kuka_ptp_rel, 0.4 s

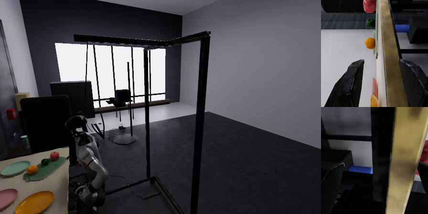R joints 21 -40 -7 37 -64 -36 -50, 158 -331 -35, 98 8 -21, 21 0 98, 82. L joints 25 41 -13 -3 101 -38 58, 103 77 7, 44 -90 0, -1 0 -100, 40. Camera -40 1221 850, -42 -87 -26, -90 44 0

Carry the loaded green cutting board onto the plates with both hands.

R: PTP_REL {A1 -0.53, A2 -2.86, A3 3.55, A4 13.52, A5 -5.41, A6 -4.61, A7 -15.40}
L: GRIP(38.9)
